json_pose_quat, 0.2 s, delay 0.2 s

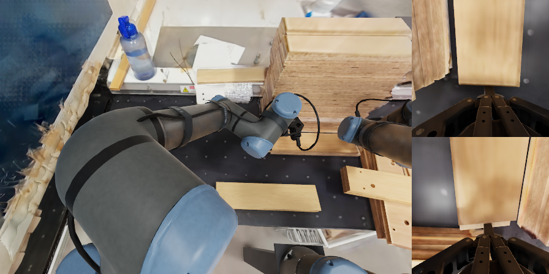R 462 -608 43, 16 -13 -98, 99 2 16, 0. L 459 -211 37, 16 -5 -99, -99 -2 -16, 0. Camera 78 4 742, 48 4 -87, 5 -100 -1
{"right": {"position": [0.462, -0.608, 0.043], "rotation": [0.104, 0.699, 0.708, 0.009], "gripper": 0.000}, "left": {"position": [0.459, -0.211, 0.037], "rotation": [0.037, -0.709, 0.700, -0.075], "gripper": 0.000}}

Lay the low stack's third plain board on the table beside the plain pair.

{"right": {"position": [0.463, -0.610, 0.039], "rotation": [0.051, 0.700, 0.709, 0.061]}, "left": {"position": [0.459, -0.210, 0.037], "rotation": [0.036, -0.709, 0.700, -0.076]}}
